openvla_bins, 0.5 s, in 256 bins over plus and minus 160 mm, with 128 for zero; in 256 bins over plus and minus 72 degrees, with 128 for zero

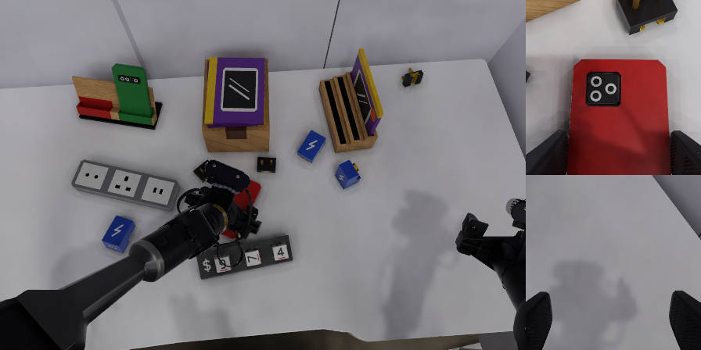R 357 84 628, 23 -34 91, 95 30 -12, 79. L -57 58 817, 21 -12 97, 91 39 -15, 65. Camera 799, 0 -37 -93

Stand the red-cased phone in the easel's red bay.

128 128 128 128 128 128 205 126 129 122 128 128 128 222
